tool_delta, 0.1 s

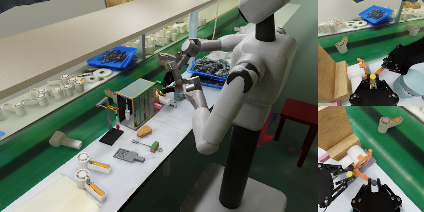R 28 734 1325, -56 82 -15, -27 -1 96, 16. L 23 728 1255, -54 46 70, 79 0 61, 15. Camera 825, 0 56 83, 100 1 0

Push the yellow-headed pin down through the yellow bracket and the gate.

R500500500500500500484 L497500501500499500497
